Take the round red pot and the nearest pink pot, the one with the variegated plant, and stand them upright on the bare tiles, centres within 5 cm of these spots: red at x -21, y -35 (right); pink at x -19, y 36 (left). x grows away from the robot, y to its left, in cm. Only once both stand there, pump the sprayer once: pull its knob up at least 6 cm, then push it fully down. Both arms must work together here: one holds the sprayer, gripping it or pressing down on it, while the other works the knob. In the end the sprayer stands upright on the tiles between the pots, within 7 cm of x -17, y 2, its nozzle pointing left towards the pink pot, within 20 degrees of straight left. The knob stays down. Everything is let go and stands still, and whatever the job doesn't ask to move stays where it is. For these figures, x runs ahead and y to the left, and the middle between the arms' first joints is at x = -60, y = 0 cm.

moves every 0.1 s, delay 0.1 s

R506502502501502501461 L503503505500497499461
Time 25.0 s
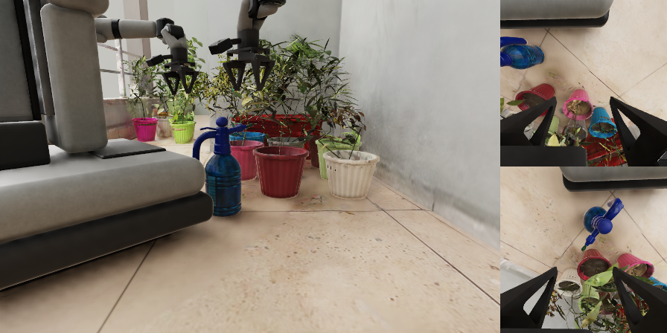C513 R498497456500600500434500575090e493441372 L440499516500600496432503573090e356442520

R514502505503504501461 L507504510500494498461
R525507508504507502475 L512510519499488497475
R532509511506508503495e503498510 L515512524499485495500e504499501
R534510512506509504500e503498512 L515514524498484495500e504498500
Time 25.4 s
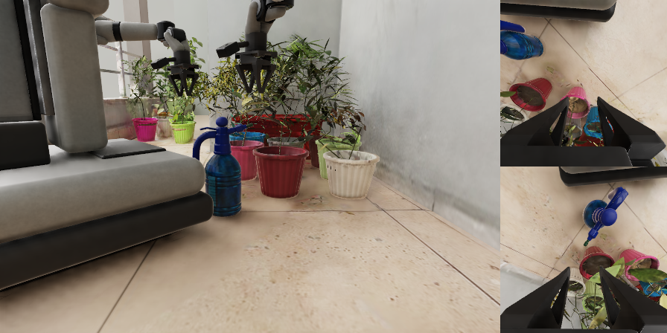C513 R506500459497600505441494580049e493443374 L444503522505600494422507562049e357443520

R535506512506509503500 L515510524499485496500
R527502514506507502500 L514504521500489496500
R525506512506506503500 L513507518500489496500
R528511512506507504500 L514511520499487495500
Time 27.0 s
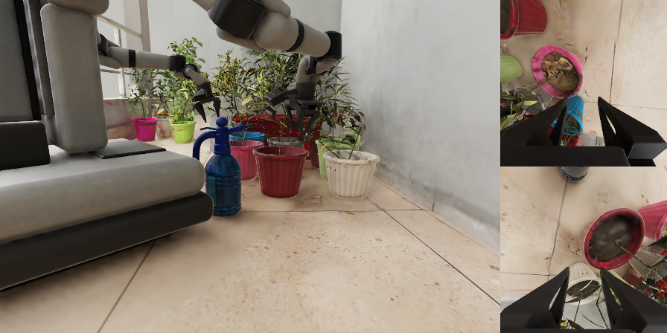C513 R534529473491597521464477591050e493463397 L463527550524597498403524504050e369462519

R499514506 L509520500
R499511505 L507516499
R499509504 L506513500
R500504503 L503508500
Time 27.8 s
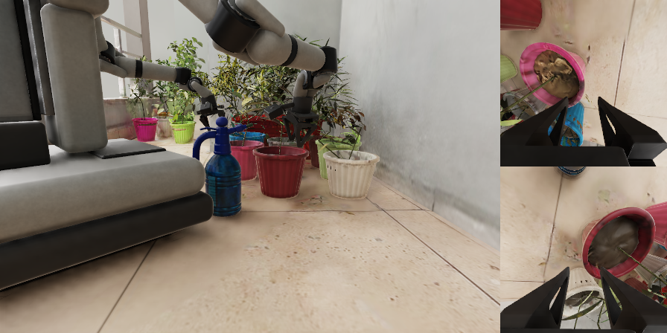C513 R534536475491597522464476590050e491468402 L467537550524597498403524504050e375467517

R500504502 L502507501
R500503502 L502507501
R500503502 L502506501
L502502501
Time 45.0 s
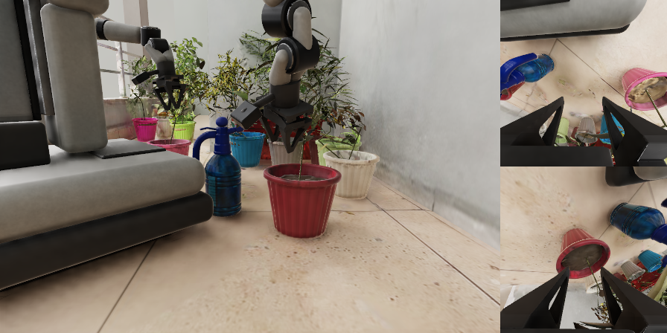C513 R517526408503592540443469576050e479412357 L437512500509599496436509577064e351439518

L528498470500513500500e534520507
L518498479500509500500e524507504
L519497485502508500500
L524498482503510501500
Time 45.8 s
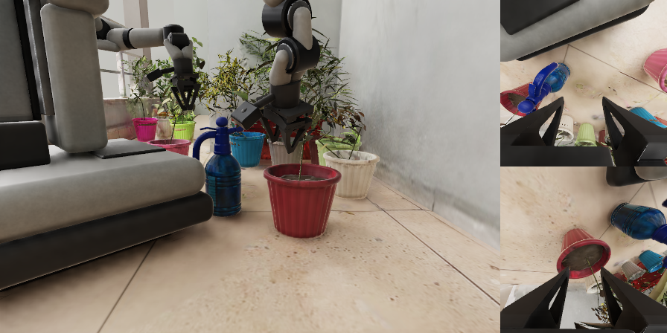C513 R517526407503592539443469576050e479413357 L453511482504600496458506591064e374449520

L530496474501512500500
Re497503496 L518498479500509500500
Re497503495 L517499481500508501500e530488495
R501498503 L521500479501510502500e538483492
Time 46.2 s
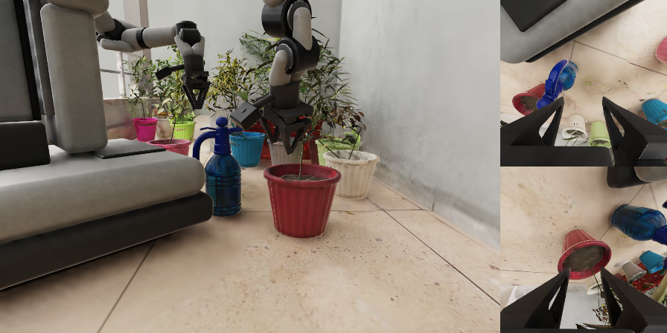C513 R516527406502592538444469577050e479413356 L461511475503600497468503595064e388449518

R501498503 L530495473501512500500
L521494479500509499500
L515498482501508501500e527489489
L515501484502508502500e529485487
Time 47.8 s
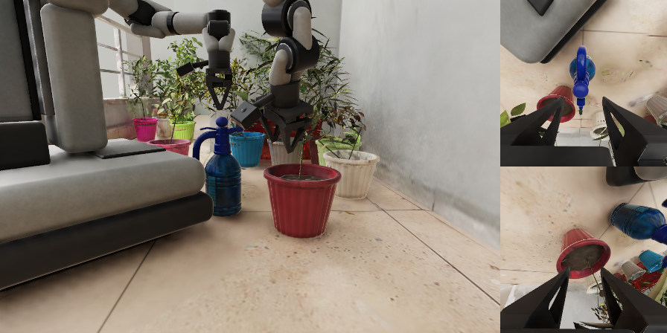C513 R516526407503592539443469576050e478413356 L480509457500600500494500600064e415439506

hold
hold
hold
hold
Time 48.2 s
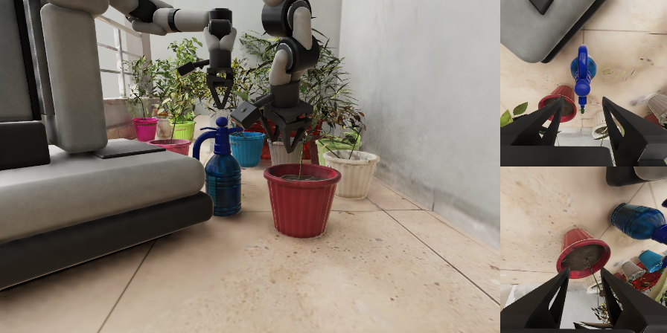C513 R516526407503592539443469576050e478413356 L481509457500600500495500600064e416438505

hold
hold
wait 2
L501511499
L501522498500499500500
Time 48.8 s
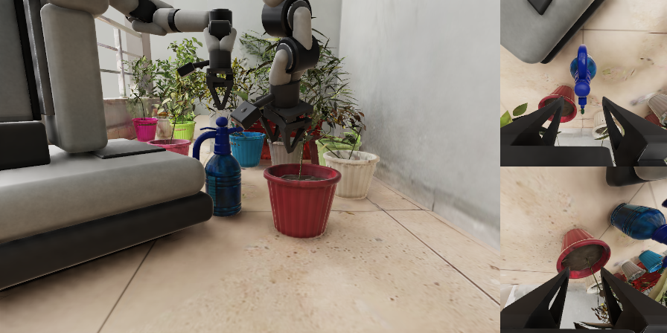C513 R516526407503592539443469576050e478413356 L481510457501600501496499600064e416439505

L499530497
L499529497
L501524498
L501519497
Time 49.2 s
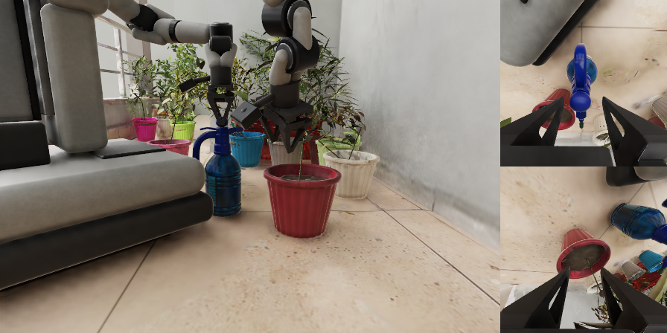C513 R516526407503592539443469576050e478413356 L481521457500600501496499600064e417445504

L500516497
L500513497
L499511498
L499509498
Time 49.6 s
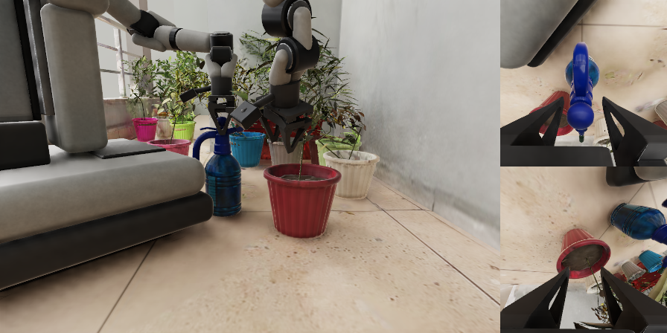C513 R516526407503592539443469576050e478413356 L481526457500600501495499600064e417449503

L500508499
L500506499
L500506499
L500507498
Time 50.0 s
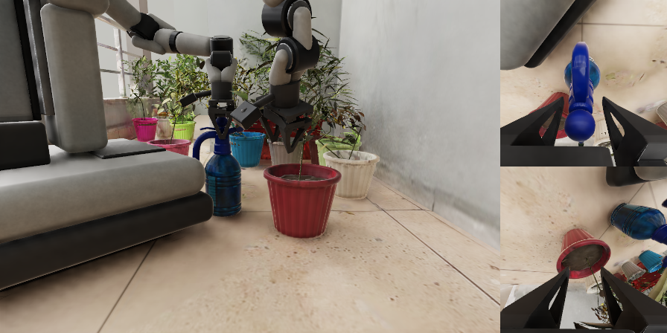C513 R516526407503592539443469576050e478413356 L481528457500600501495499600064e417451503

L500507499
L499504498500500501460
L499501499500500501460
L499500498499500500460
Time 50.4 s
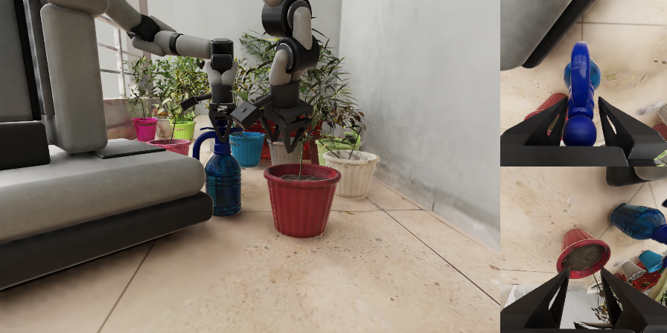C513 R516526407503592539443469576050e478413356 L481530457500600501495499600040e418452502

L499500500499499500461
L499500499500499500462
L499500500500499500462
L500500500
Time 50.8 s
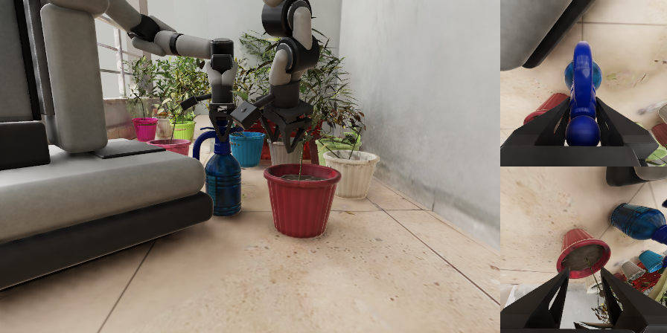C513 R516526407503592539443469576050e478413356 L481530457500600501495499600040e417452502

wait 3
R499500502501500499500 L500490500
R497500504501499499500 L500479500
R495500508501497498500 L500475504500494500490
R494499512502496497500 L506472511500487498490
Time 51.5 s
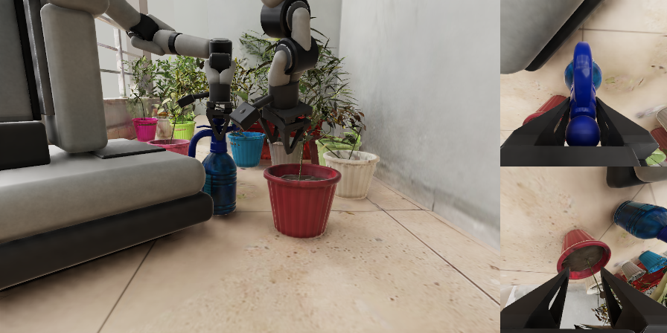C513 R515527408503592539442470576050e478413356 L479527458497600500490499599040e415450504

R493499514503495497500 L506481515500483498490
R492500515503495497500 L504489517501482498490
R490500519503494496500 L503493517501481499490
R487500521503493496500 L502493514500482499490
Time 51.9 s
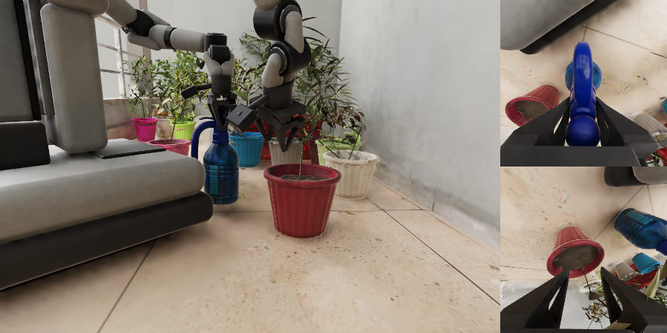C513 R513526413505591542435471570050e478414355 L479524465498600500463499593040e410447508

R487500521504493496500 L503493512500482498490
R488501520504493496500 L503494511500482498490
R488502520503493496500 L502495511500482499490
R487502521503493497500 L501495511500482499490
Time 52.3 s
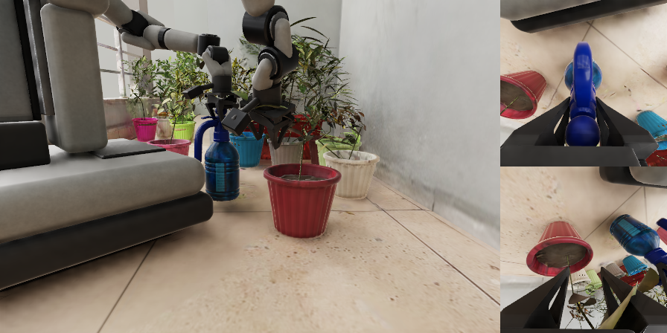C513 R508527421506589546426473562050e479415355 L479524470498600501439499579040e405446511

R488501522504493496500 L502494511500482499490
R489501522504493496500 L503494510500482499490
R490501522504493496500e501514496 L503494510500482499490
R490501522504493496500e501516496 L503493510500482498490
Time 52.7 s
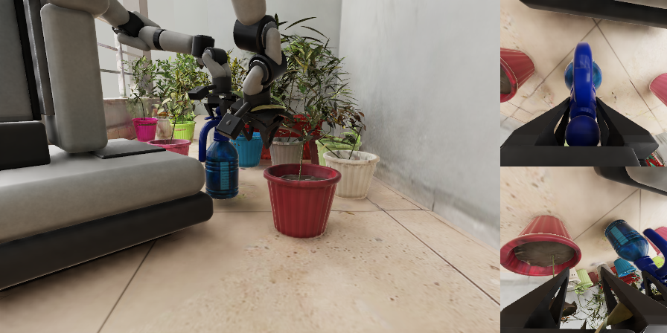C513 R504528429506586551419474553050e480419355 L479524476498600501419498559040e401446513

R492499524504493496500 L503493510500482498490
R496498525504493495500 L504494510500482499490e497493502
R494500523504493496500 L504494510500482499490e498493501
R490501523504492496500 L505493511500482498490
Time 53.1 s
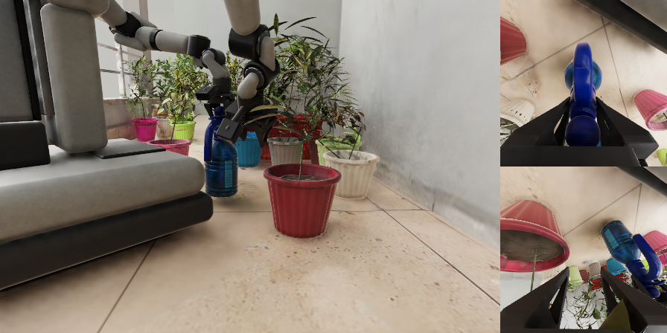C513 R501528436506583555413477544050e481425354 L477525480496600500406496535040e399446514

R490503522503493496500 L508490512500482496490
R490503521503493497500 L507491511500482497490
R491503522503493497500 L507492510500482497490
R491503523504493497500 L507492510500482497490
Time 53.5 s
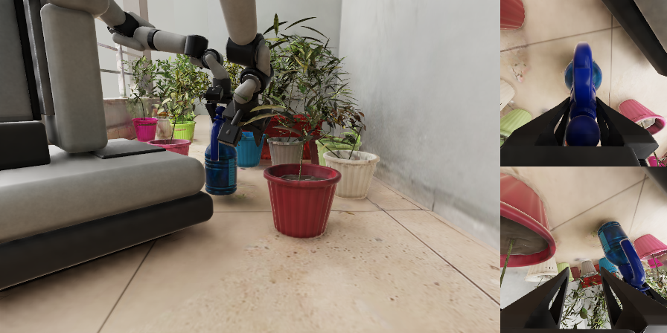C513 R498530444505581558408481534050e483432355 L477525486496600500400496507040e397446515

R491503523504493496500 L508491510500482497490
R492503521503492496500 L508491511501482497490
R494504521503493497500 L508492512501482497490
R493503523504493497500 L509491510500482497490
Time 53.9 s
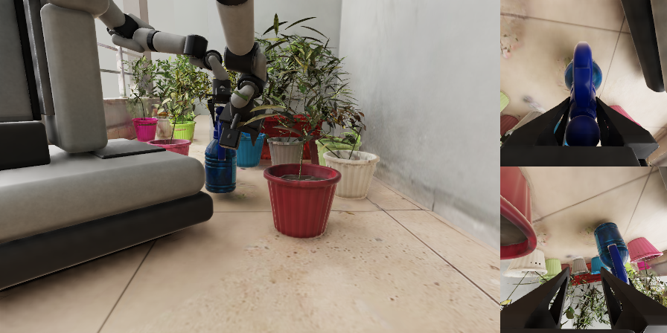C513 R496531453504578562404486523050e484439356 L476525492496600500402496479040e397448515

R493505521503493497500e504516511 L510491510500482497490
R493504521503493497500e504514512 L510491512501482497490
R496499525505492496500 L509493514501482497490
R498497528506492496500 L509493515501481497490
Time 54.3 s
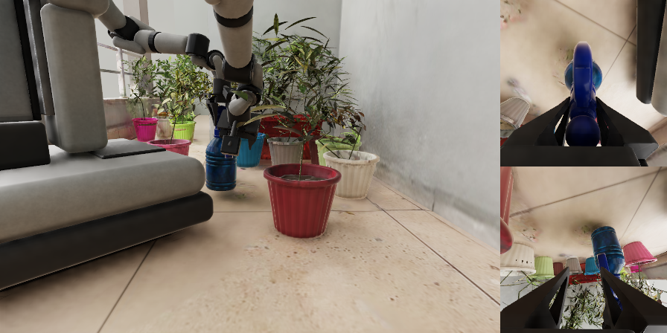C513 R494533461502576565401491514050e486447360 L476524496496600499412496453040e398450514

R493503523503492497500 L508495516501481497490
R493504520503492497500 L508495516501483497490
R494500514503495499500 L508495509501491497490
R496500511502497500500e503502509 L509500504501496497490
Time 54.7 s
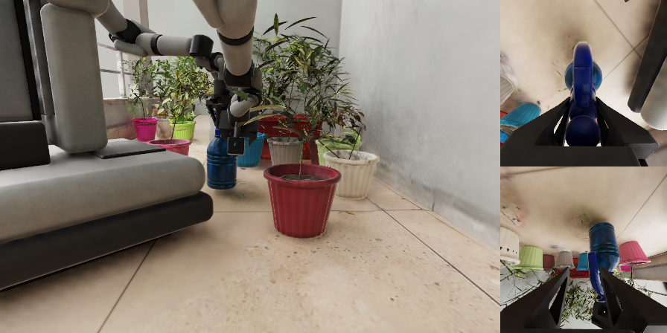C513 R492534469500573568400496504050e487452364 L476525502496600499425497434040e398453514

R496501510502496499500e505496513 L510503502501498497490
R497499513502496498500 L509504503501498498490
R500494512503497499500 L508499503501499498490
R500495510503497499500 L510497503502499497490
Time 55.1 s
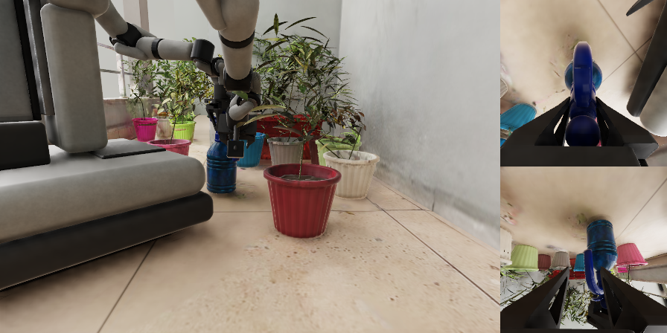C513 R492536472499573569400498501050e488452368 L476529501495600498427495432040e399455513

R499499507502497499500 L510496503502500496490
R497499509501497499500 L510497503502500497490
R499495510502498499500 L509497503502501497490
R499496509502498499500 L509498502502501497490
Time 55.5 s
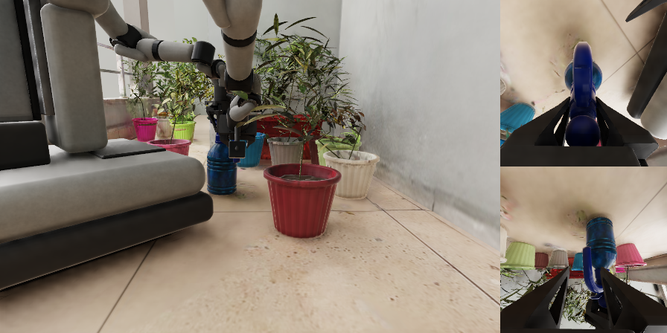C513 R491536474498572569400499498050e489450371 L476530501497600498427496431040e399456513

R498500506502497500500 L508499502502501497490
R498499505 L509498503502501497490
R499496505 L508499503
R498497503e502492506 L507499502502501498528
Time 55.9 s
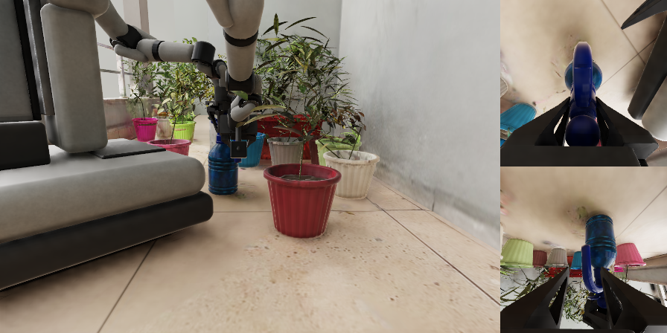C513 R491537475498572570400500496050e490449373 L477530501498600498427497431040e399456513

R498497502e502492505 L506498502502501498528
R500496502 L506499502502501498524
R501496504 L505498502501501499506
R497500500 L505498502
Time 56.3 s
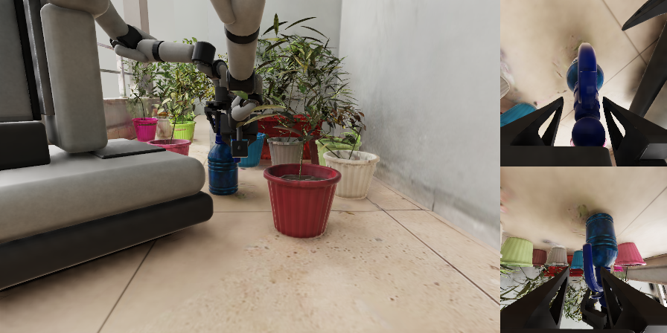C513 R492536476498571571400501496050e490448374 L478530502499600499427498431065e399456513

R497500499 L503498501
L502498501
L502499501
hold
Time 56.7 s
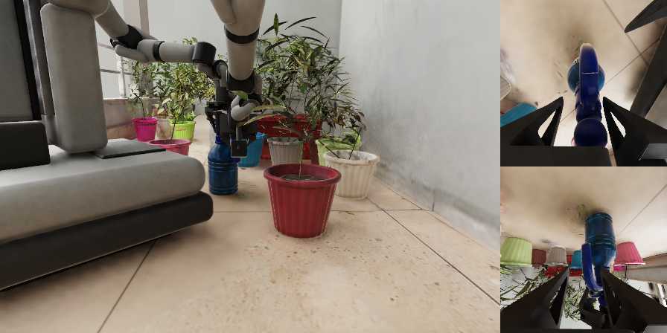C513 R491536475497571570400500495050e490448374 L478530502499600499427499432066e400456513

hold
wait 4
R498503507500500498500 L497491499
R496505515500500496500 L495481498
R495507521500500495500 L493477498
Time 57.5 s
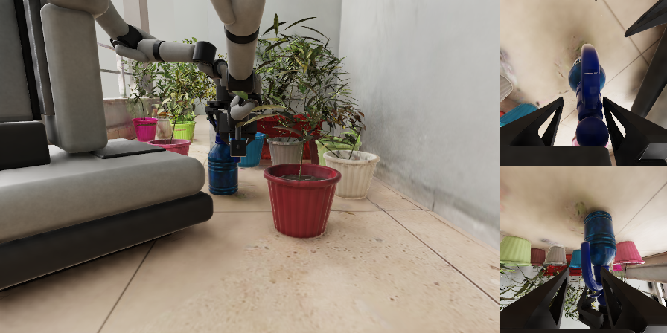C513 R490536478497570571400501495050e491448377 L479527502500600500426500432066e399455513

R497508520500500496500e504501523 L493482499
R499508517500501497500e504497523 L492488498
R503501515500501497500 L493491498
R506496516501501497500 L495496497
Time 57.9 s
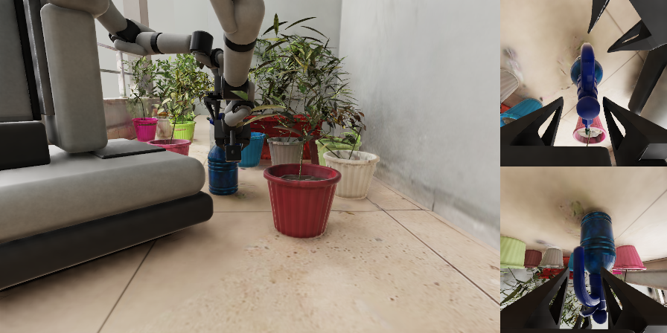C513 R487540484498571570400504494050e492450383 L478521502501600500426501432066e398451514

R505500511 L496499498
R505504507e502493515 L496501497
R504503507e502490517 L496501497
R504499510 L496501497
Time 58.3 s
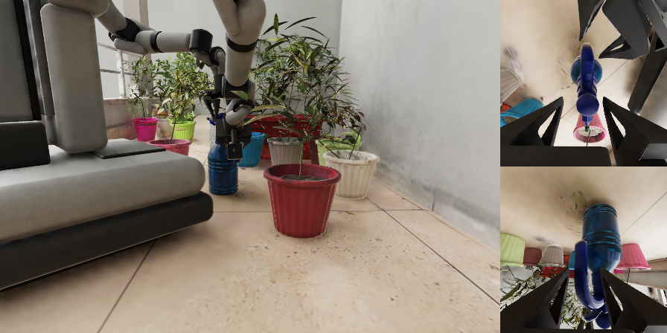C513 R487541486499572569400504494050e492449387 L478521502501600500427501432066e398451514

R504497511 L496501497
R504500508 L497500498
R505502506e500492514 L498500499
R504501504501501499460e500491513 L499500500500500500460
